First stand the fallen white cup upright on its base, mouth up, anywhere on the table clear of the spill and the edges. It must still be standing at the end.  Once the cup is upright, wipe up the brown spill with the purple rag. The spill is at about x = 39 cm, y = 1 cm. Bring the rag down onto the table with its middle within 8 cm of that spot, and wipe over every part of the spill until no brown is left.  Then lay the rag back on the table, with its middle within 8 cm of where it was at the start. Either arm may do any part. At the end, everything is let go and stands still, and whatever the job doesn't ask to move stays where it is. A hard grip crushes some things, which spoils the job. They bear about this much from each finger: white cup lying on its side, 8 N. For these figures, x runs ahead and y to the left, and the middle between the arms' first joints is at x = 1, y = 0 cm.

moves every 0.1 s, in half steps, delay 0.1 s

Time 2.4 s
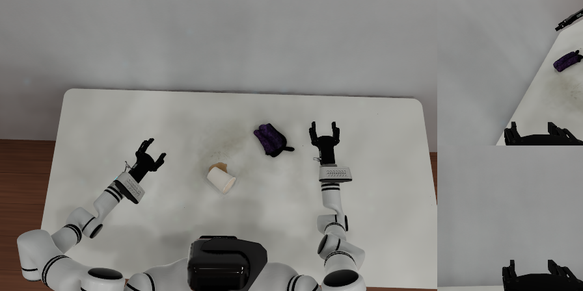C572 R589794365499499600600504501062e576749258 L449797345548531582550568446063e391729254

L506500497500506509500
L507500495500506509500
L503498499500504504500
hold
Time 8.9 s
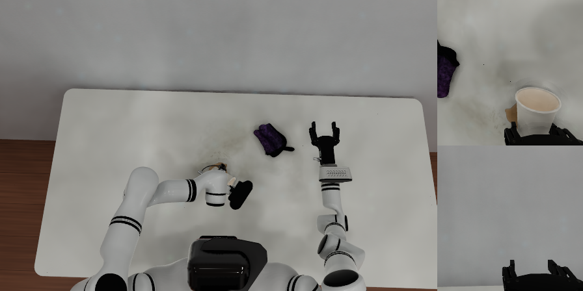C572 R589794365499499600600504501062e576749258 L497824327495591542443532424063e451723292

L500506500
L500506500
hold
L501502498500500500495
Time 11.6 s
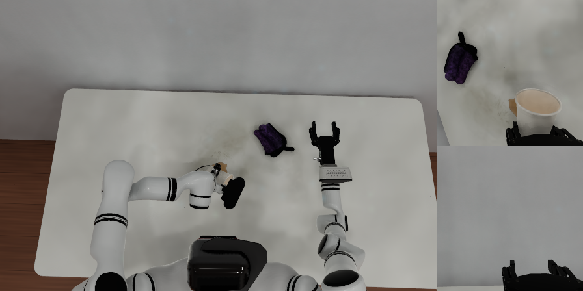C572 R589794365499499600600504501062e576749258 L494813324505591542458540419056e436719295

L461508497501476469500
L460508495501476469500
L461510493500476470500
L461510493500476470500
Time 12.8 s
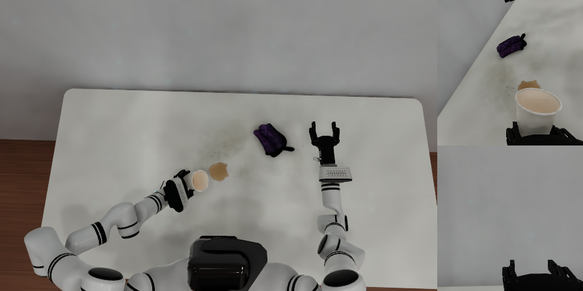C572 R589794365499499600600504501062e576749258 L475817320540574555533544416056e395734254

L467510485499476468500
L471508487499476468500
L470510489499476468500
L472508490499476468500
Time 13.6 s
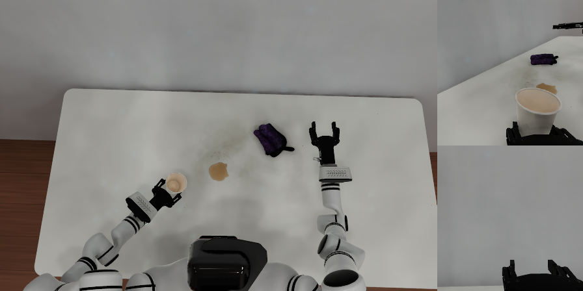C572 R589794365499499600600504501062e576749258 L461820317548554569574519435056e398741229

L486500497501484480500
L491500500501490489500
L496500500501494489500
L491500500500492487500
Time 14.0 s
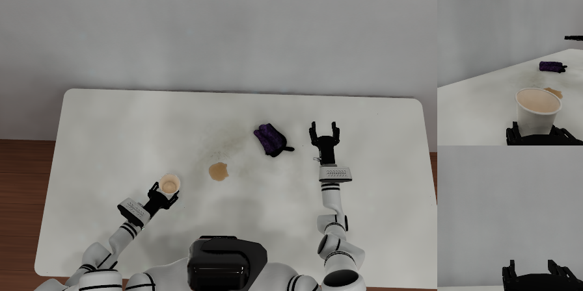C572 R589794365499499600600504501062e576749258 L457821316547548574581510442056e402743226

L492502498500490487500
L496500498501492489500
L494502499500494491500
L493500501501494489500
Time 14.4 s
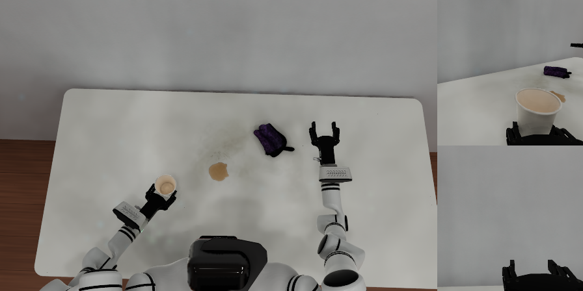C572 R589794365499499600600504501062e576749258 L455821315547544577585503447056e404745226

L497498501501496494500
L505496503
L504498502
hold
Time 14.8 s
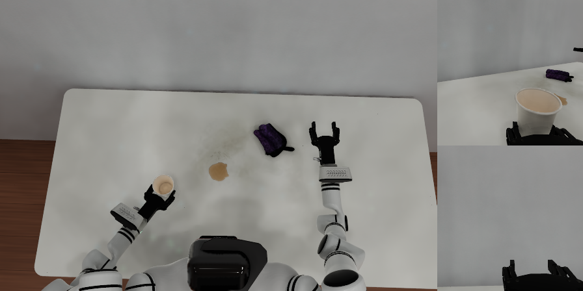C572 R589794365499499600600504501062e576749258 L454821315546542578586500449056e405745226

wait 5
L502506501
L502512501
L502518501
L502524501
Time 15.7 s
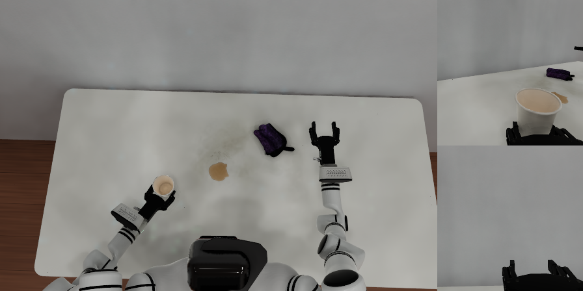C572 R589794365499499600600504501062e576749258 L454823315546542578586500449056e406746227

L504520500
L508514502
L506510501
L504506500
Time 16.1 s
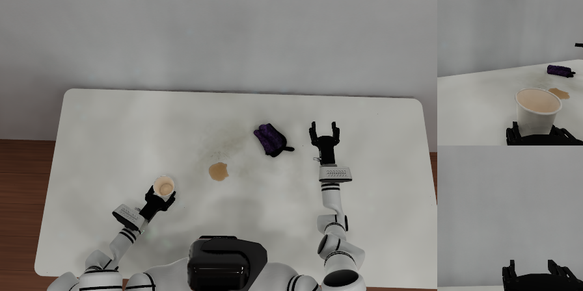C572 R589794365499499600600504501062e576749258 L454827315546542578586500449056e409749230

L504506497
L502506496
L502504496497500501514
L501504498497500501506
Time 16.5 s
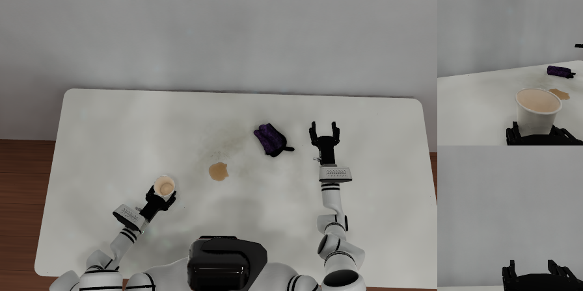C572 R589794365499499600600504501062e576749258 L455827316546542578586500449057e410749231

L497504496
L496504495
hold
hold
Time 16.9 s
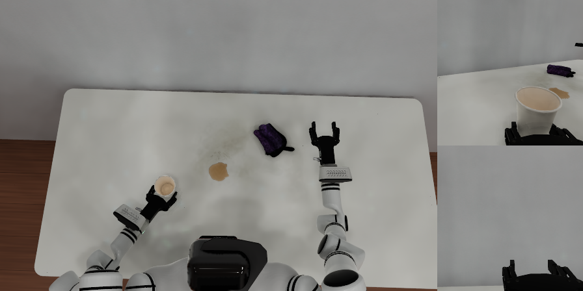C572 R589794365499499600600504501062e576749258 L455827315546542578586500449061e410749231

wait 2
L497500496
L495500493
L491496484
L487494477
L478484468
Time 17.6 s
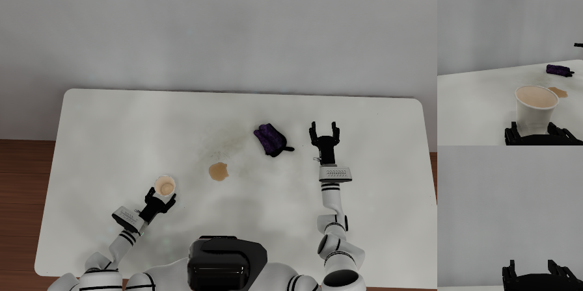C572 R589794365499499600600504501062e576749258 L453827313546543578586500449061e408748229

L473472461
L466464453
L464458447
L470468459
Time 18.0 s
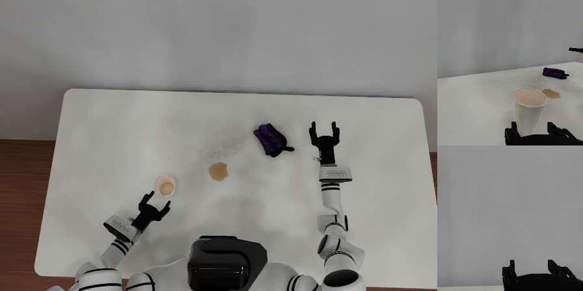C572 R589794365499499600600504501062e576749258 L449820305547542578586499449061e403743221

L476480472
L489490487
L496498495
hold
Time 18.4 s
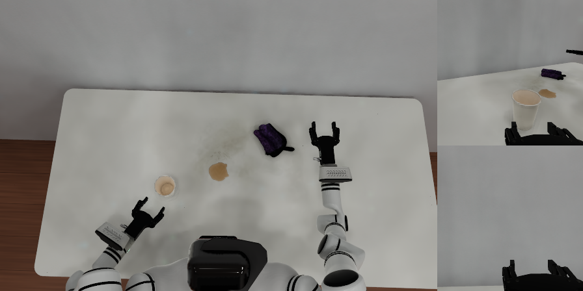C572 R589794365499499600600504501062e576750257 L446816300546543578586500449061e400738216

hold
R495504497496498498500
R489506494495494497500
R479516484487490495500
R473524479480486494500
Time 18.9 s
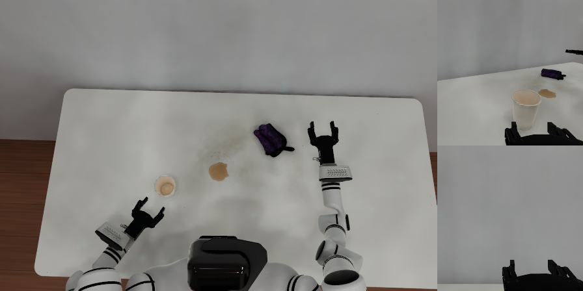C572 R587794365495502600600504505062e574752252 L446816300546543578586500449061e399738216

R469530472476482490500
R467530469473480488500
R469528468472478485500
R473528470474478484500
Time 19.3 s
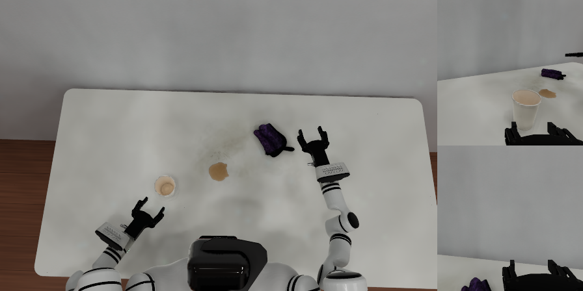C572 R577799360480520596598501520062e576754239 L446816300546543578586500449061e399738216

R475528471474478484500
R472528472473478486500e591462490
R494514486486488488500e564470498
R506508489488490489500
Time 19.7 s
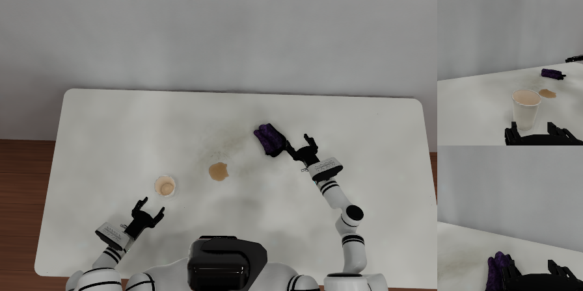C572 R568806354468539586593499536062e589749235 L446816300546543578586500449061e399738216

R482512486484486492500
R480508491488484489500
R496502498493492492500
R494500499494492494500
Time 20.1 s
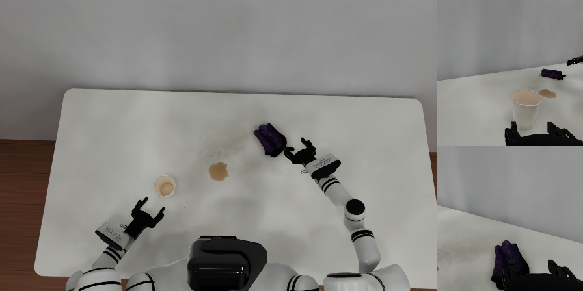C572 R565809351463549579590499543062e598743238 L446816300546543578586500449061e399738216

R491504495493492496500
R490502497494492494500
R490504497494492494500
R491500500496492495500
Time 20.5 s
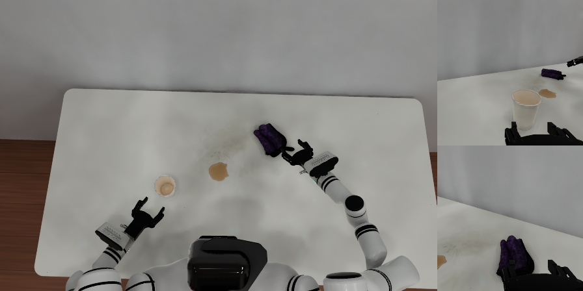C572 R563810350460555573588500548062e603739241 L446816300546543578586500449061e400738216

R492502498495494497500
R490504497495494497500
R494500499497496496500
R499496502
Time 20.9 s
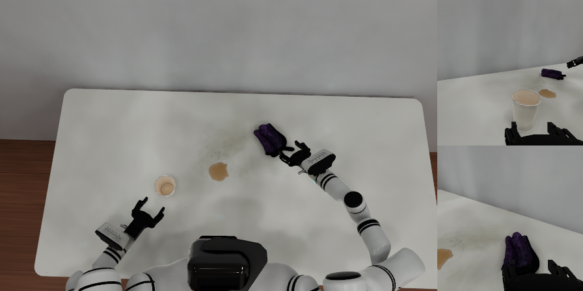C572 R561811348458559569586501551062e605736245 L446816300546543578586500449061e400738216

R503496504
hold
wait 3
R494504511
R489510521
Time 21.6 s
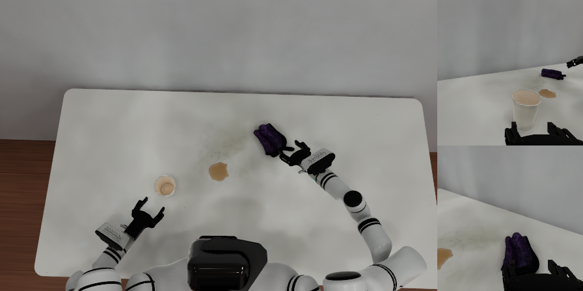C572 R561811349458559569586500551062e605736246 L446816300546543578586500449061e400738216

R475518539498498499500
R466526552496496498500
R471516539
R472516531
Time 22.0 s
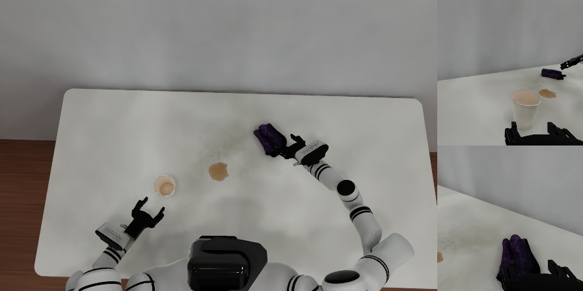C572 R558815357459561568585499553062e600738254 L446816300546543578586500449061e400738216

R478526529497500501500
R473526526
R481512515
R487514507
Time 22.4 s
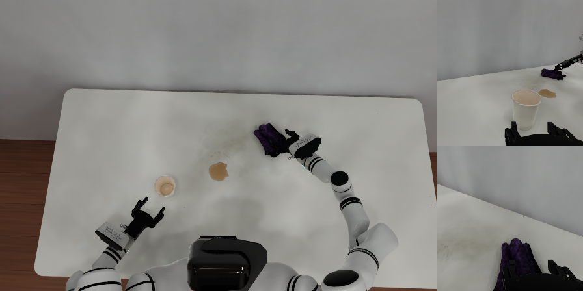C572 R554819362459561567585499553062e593740260 L446816300546543578586500449061e400738216

R492518507
R488520505
R489514503
R492514503
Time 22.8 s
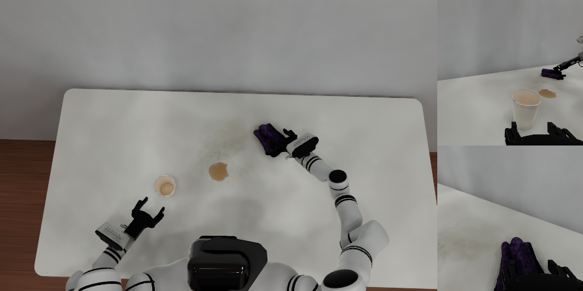C572 R554822364459561567585499553062e588742263 L446816300546543578586500449061e399738216

R494518499
R494522494
R495518493
R495516493
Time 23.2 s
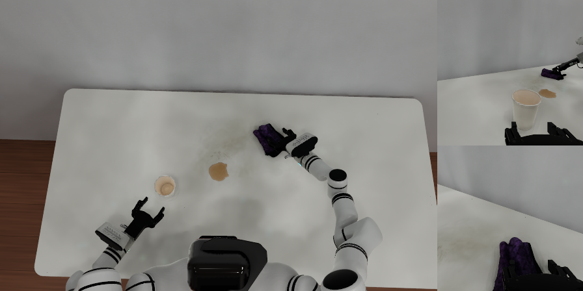C572 R553824365458560568585500553062e585742265 L446816300546543578586500449061e399738216

R495516493
R497512494496500498460
R497510492496498498460
R506508494499498497460
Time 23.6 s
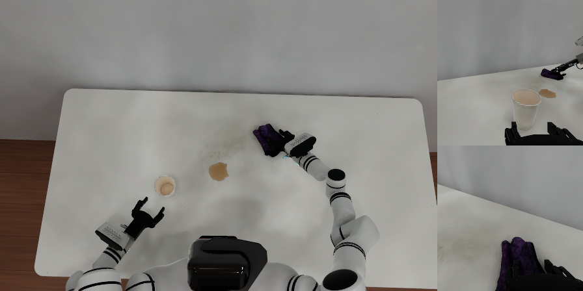C572 R552825365457561567585501553044e583742266 L446816300546543578586500449061e399738216

R509508496498502499462
R507508495498502499462
R507508495499502497463
R507508495
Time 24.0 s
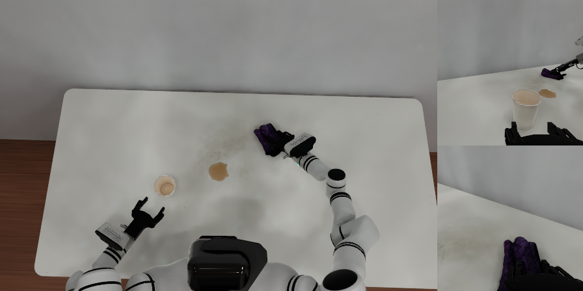C572 R552825365457561567585501553038e583742266 L446816300546543578586500449061e399738216

R507508495
R506508497
R506508497
R506508497
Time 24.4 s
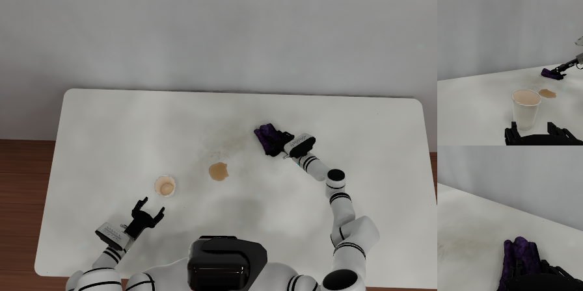C572 R552825365458561567585500553038e583743266 L446816300546543578586500449061e400738216

R506506497
R505506496
R505506496
R505506496
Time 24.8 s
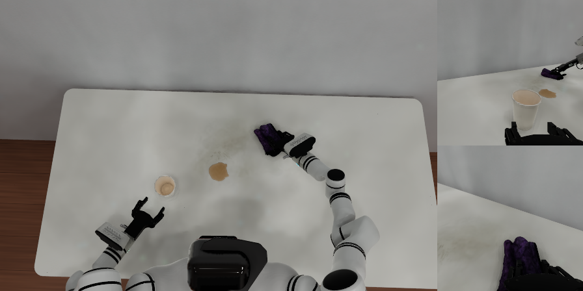C572 R552826365458561567585500553038e583743266 L446816300546543578586500449061e400738216

R505506496
R505506496
R505506496
R503496495
R498486495
R482472486
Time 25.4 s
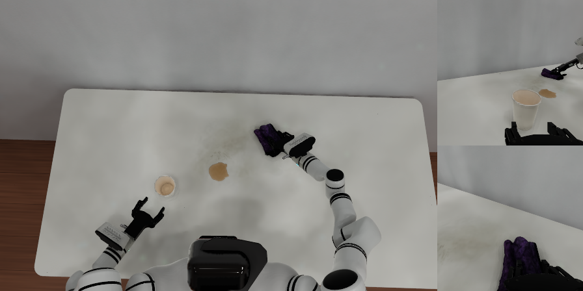C572 R552825364458562567585500553038e585742265 L446816300546543578586500449061e400738216

R466458482
R457468470
R458480464504496497490
R461488463
